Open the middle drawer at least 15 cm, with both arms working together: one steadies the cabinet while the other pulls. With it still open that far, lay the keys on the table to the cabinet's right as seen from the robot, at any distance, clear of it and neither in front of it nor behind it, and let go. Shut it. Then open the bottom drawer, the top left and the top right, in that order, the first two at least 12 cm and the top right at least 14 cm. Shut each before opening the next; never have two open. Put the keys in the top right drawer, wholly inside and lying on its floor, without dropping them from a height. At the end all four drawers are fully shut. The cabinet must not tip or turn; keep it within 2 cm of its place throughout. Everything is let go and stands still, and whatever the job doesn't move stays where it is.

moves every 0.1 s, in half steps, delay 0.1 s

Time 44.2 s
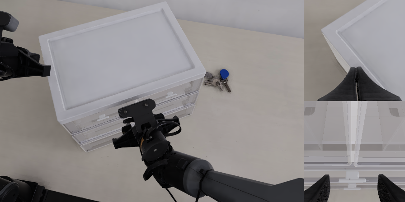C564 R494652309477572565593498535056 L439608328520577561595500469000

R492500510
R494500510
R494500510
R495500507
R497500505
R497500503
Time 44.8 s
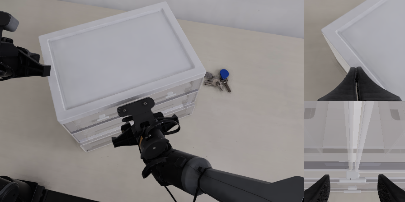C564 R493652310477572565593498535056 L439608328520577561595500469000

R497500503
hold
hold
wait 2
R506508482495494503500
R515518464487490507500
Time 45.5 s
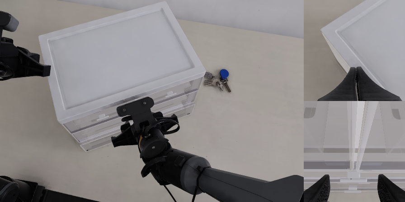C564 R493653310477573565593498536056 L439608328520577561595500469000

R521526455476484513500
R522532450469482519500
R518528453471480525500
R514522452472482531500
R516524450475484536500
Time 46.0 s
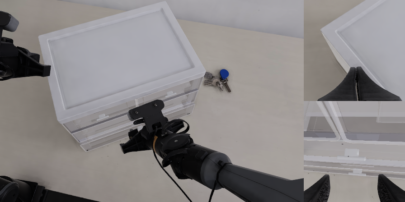C564 R495657305461578550588515545056 L439608328520577561595500469000

R520528449478486540500
R531540463489500533500
R540548475497512525500
R536550488508518509500
R530544498518520498500
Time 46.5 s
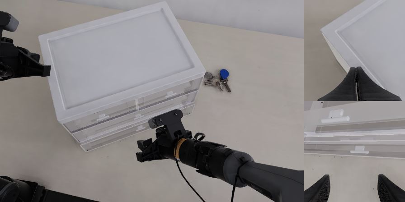C564 R499663299443572541580537547056 L439608328520577561595500469000

R518532506526520488500
R512528510531518481500
R499522515532520477500
R491518516533520474500
R483514514532518477500
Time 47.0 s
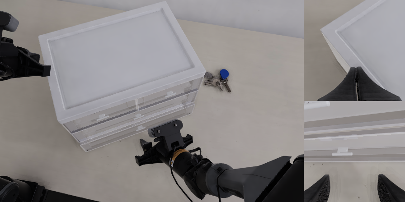C564 R500669302455566561588521543056 L439608328520577561595500469000

R481506514528516480500
R482502510523512485500
R489502504516510488500
R495502503509508492500
R497504505505506495500
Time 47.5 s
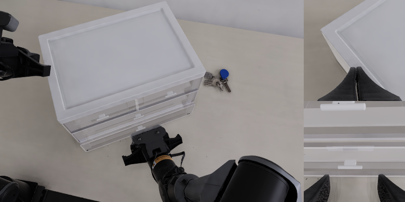C564 R495670306468559575593503538056 L439608328520577561595500469000

R500504508
R500504508
R499502506502502498500
R500504502
R506506499
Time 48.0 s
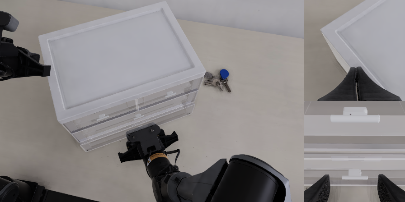C564 R493670308470557576593500537056 L439608328520577561595500469000

R509506494
R509504494
R509504494
R509504494
R509504494
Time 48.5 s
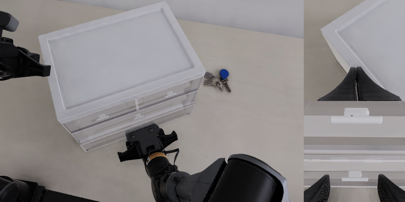C564 R493670309470557577593499537056 L439608328520577561595500469000

R507504494
R507504494
R505502495
R503500497
hold
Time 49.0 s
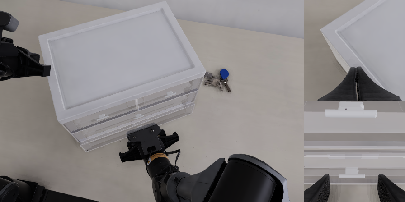C564 R494671308471558576593499536056 L439608328520577561595500469000

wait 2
R494496501
R491494504
R491494504
R490494502
R488494503
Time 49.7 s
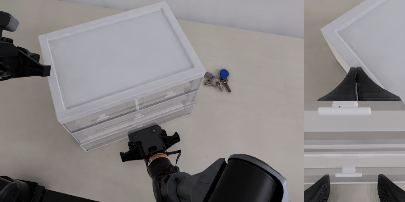C564 R495671309472558577594499535056 L439608328520577561595500469000

R488494503
R488494503
R488494503
R490494502
R492496500
R496498499
hold
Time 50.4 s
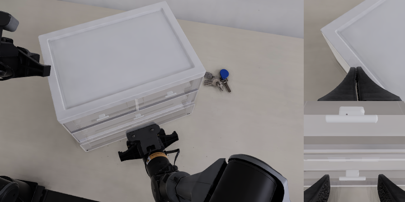C564 R493670309471558577594499535056 L439608328520577561595500469000

hold
hold
R498498500500500500462
R497498503500500500462
R498498502500500500476
R498500500500500500490
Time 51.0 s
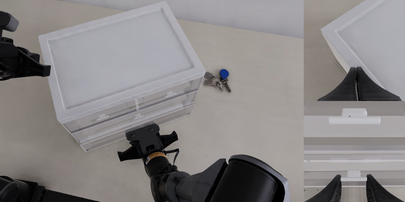C564 R493670309471558577593499536028 L439608328520577561595500469000

R498500500500500500490
R498500502500500500490
R509500476
R519500447
R528502422
R534502413
R532500421
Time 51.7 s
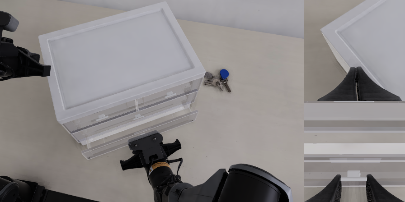C564 R496670301472558576594499535028 L439608328520577561595500469000

R534500421
R534500419
R533500423
R533500423
R534500421
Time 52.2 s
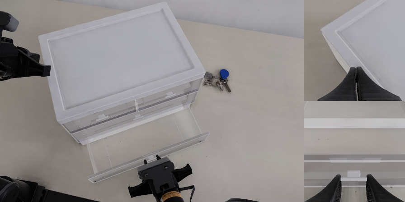C564 R502670285472558577594499535028 L439608328520577561595500469000

R528500441
R518500468
R510498488
R497498523
R485498554
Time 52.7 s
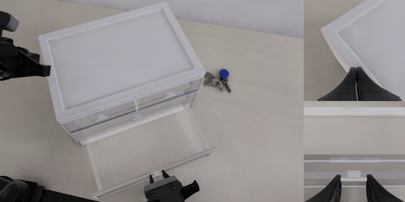C564 R505670277472558577594499535028 L439608328520577561595500469000

R483498553
R478498560
R474496569
R473496575
R470496580
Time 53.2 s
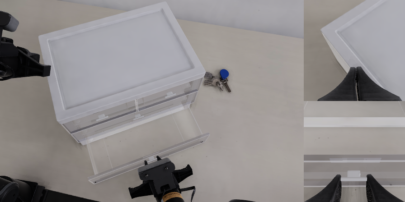C564 R501670288472558576594500535028 L439608328520577561595500469000

R470496578
R471498574
R479498554
R483498547
R484498540
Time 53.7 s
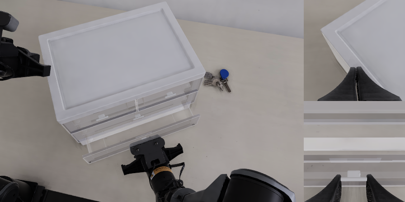C564 R496670301472559576594500535028 L439608328520577561595500469000

R484498538
R487498534
R488498529
R491498523
R490498521
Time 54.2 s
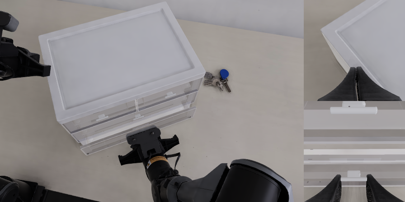C564 R494670306472559576594500535028 L439608328520577561595500469000

R490498521
R491500523
R491500523
R493498516
R494500511
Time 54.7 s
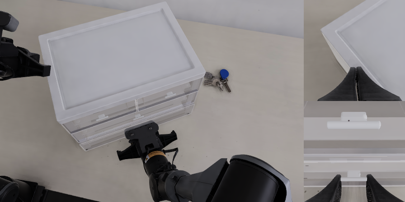C564 R493670309472559576594500535028 L439608328520577561595500469000

R495500507
R495500507
R495500507
R497500507
R497500505
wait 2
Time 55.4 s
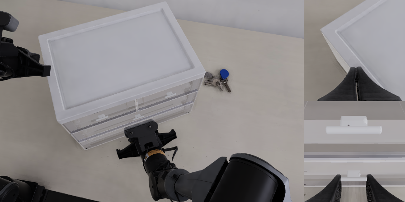C564 R492670310472559576594500535028 L439608328520577561595500469000

R500500500502498500529
R502500498502500500529
R508498480495496503520
R519496463488496509500
R525492447474492514500
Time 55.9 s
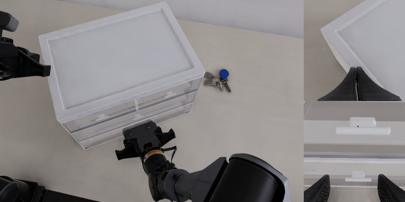C564 R491669309469558575593501538056 L439608328520577561595500469000

R530492442465490516500
R519480438460484515500
R504470436462478514500
R480452435464474512500
R464438436467472507500
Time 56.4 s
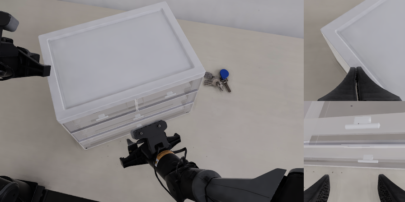C564 R491663300453566558586520547056 L439608328520577561595500469000

R451422453467484497500
R447414471470492492500
R465438481477500491500
R473438489484514483500
R471428498491522477500
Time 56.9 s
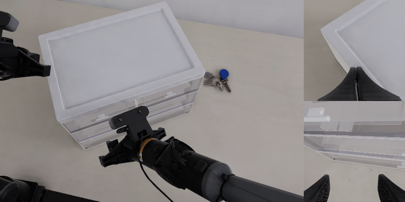C564 R480647294447575541581529551056 L439608328520577561595500469000

R467424517502530479500
R468438532511534483500
R486476530509526486500
R498500521504516489500
R505510513498508492500
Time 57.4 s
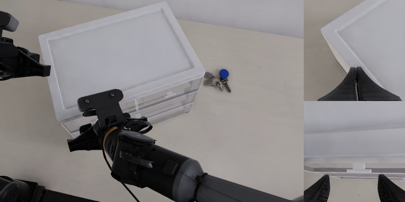C564 R472633299461576552590520539056 L439608328520577561595500469000

R504510511497506495500
R504508509497504495500
R507510505497504495500
R511512502497504495500
R512512499495504497500
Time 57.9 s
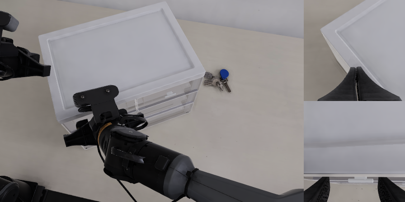C564 R470633301463576553591518538056 L439608328520577561595500469000

R512512499495504497500
R512512499497504497500
R512510499497504497500
R510510498495504497500
R510510498
R505508497
R503506497
R502504498
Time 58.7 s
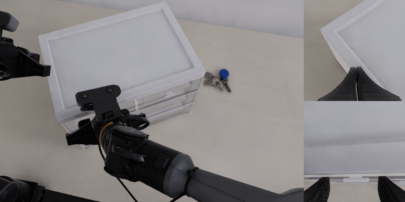C564 R472633302465577553592518535056 L439608328520577561595500469000

R502504498
hold
hold
hold
hold
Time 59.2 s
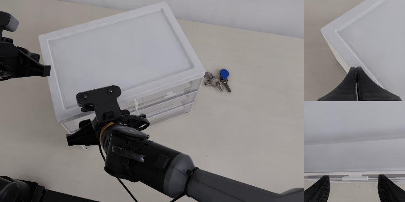C564 R472634301465578552592518535056 L439608328520577561595500469000

hold
R500504502500500500461
R501510504500500500461
R500508502502500500475
R498502502502500500490
R498502500500498500490
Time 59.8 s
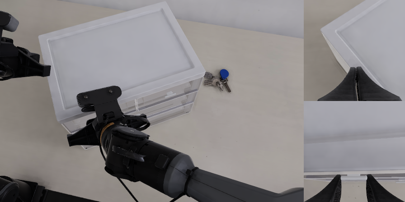C564 R472634301465578552592517535029 L439608328520577561595500469000

R498504500500498500490
R509504474498498498490
R521504446491498498490
R530504422487500495490
R535504408484500493490
R534504411485502495490
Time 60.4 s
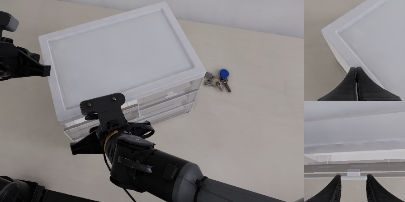C564 R475634295466580550592517536029 L439608328520577561595500469000

R533504409485502495490
R533504407485502495490
R532502411485502495490
R533504409482502494490
R533504407482502494490
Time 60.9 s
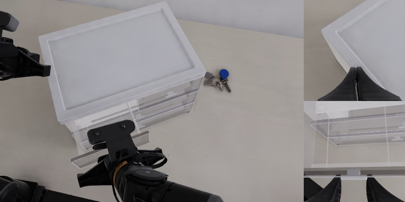C564 R481634279468585543592517535029 L439608328520577561595500469000

R527502425485504497490
R518502451489504498490
R511502473494504499490
R494502511500504502490
R483502543505504503490
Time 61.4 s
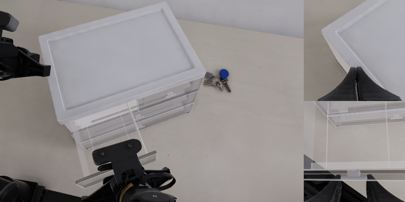C564 R485634270470587538592516535029 L439608328520577561595500469000

R482502541505504503490
R476502558507504505490
R471502572510502506490
R468500579512502508490
R465500583514502507490
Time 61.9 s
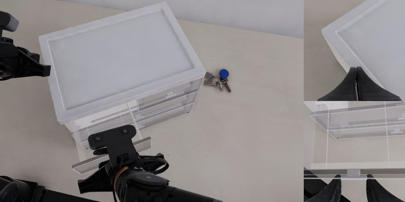C564 R481634279469585542592516535029 L439608328520577561595500469000

R467502583514502507490
R467502577513502505490
R475502556509502504490
R480502547507500505490
R483502543507500505490
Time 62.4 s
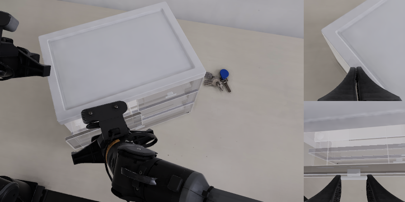C564 R476634292467581548592517535029 L439608328520577561595500469000

R482502541507500505490
R483502536505500503490
R486502530
R489502523504500501490
R490502521
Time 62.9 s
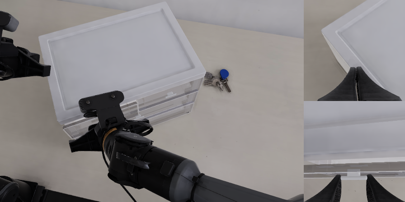C564 R474634298465579551592518536029 L439608328520577561595500469000

R490502521
R489502523
R490502521
R491502516
R494502510
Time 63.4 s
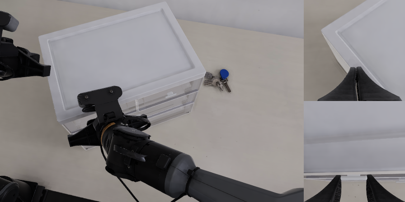C564 R473634301465578551592518535029 L439608328520577561595500469000

R494502510
R494502510
R494502510
R494502510
R494502510
R494502510
R497500505502500502529
R500500498502500502529
R513494477502500502520
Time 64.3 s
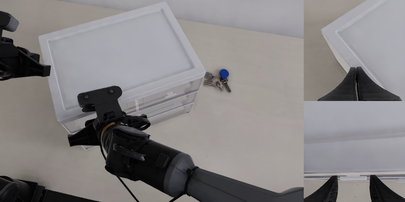C564 R473635301466579551592517535045 L439608328520577561595500469000

R525486456
R548478457502502502500
R565472468500504502500
R568474481500506500500
R574482500500508498500
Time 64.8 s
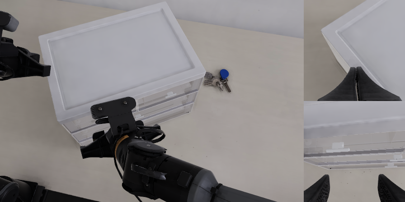C564 R481634295467579551593516534057 L439608328520577561595500469000

R579490516500510498500
R581496523499510496500
R581498525500510498500
R580496528500510498500
R576496529500510500500
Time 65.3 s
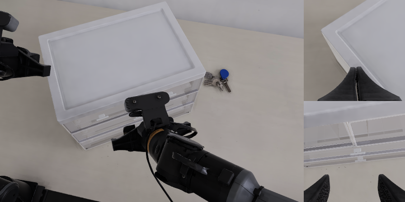C564 R498634298475582552596513527057 L439608328520577561595500469000

R574496529502508502500
R574496529504506501500
R573494527506506501500
R556492539518498496500
R539490549525490494500
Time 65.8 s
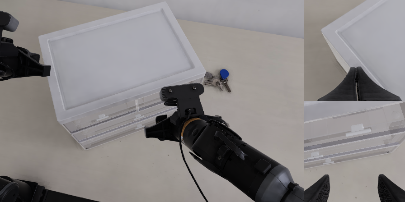C564 R515636304481583553598510520057 L439608328520577561595500469000

R519488541524488497500
R494484536524484497500
R476486530520482496500
R469488527518482496500
R468490523516484499500
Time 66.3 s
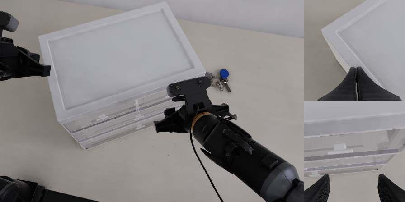C564 R519636311480576562596502529057 L439608328520577561595500469000

R474488520513488501500
R475486518509492502500
R478488519507494503500
R478486521505496503500
R476486524507496505500
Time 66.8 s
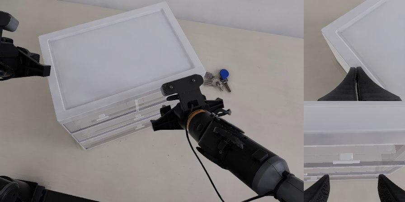C564 R516636313478574563594499533057 L439608328520577561595500469000

R478484523507496505500
R481484516505496505500
R485484514505498505500
R488484511505498505500
R488486509505498505500
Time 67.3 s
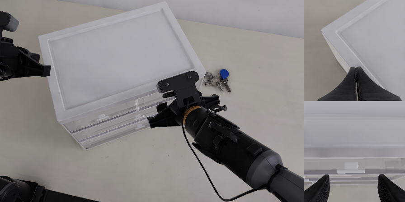C564 R514636315477574564594499535057 L439608328520577561595500469000

R488486509505498503500
R490486508
R491488508
R493492504
R497496503
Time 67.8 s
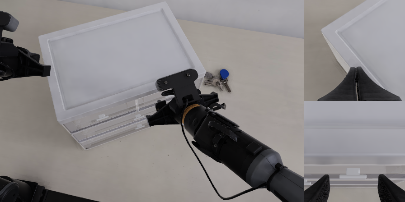C564 R513635316476572565593499536057 L439608328520577561595500469000

R498498500
hold
hold
R498498502500500500461
R498496502500500500461
R498498502500500500475
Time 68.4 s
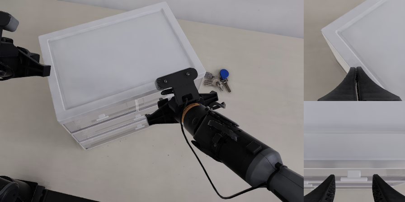C564 R513634317476572565593499536036 L439608328520577561595500469000

R500500500498500500491
R500500500498500500490
R500500500500500500490
R510500471498500500490
R520502442
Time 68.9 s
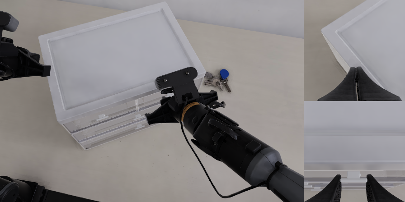C564 R513634317476572565593499536028 L439608328520577561595500469000

R523502446
R527502435496502499490
R531502428
R534502419495502497490
R537502414495502497490
